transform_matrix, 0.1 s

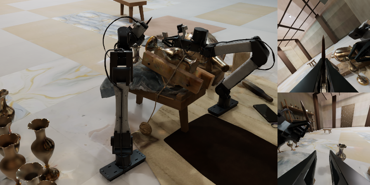R 317 -198 356, 86 50 11, 51 -86 -6, 34. L 375 -93 433, 18 -92 34, -74 -35 -58, 9. Camera -745 899 851, 67 -57 -47, -65 -76 0
right matrix: -0.065 0.507 0.860 0.317 -0.111 -0.860 0.498 -0.198 0.992 -0.063 0.113 0.356; gripper: 0.034
left matrix: -0.653 -0.737 0.177 0.375 0.146 -0.352 -0.925 -0.093 0.744 -0.578 0.337 0.433; gripper: 0.009

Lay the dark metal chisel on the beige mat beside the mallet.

right matrix: -0.341 0.531 0.775 0.311 -0.207 -0.847 0.489 -0.179 0.917 0.006 0.399 0.412
left matrix: -0.653 -0.736 0.176 0.375 0.147 -0.352 -0.924 -0.093 0.743 -0.578 0.338 0.433; gripper: 0.000
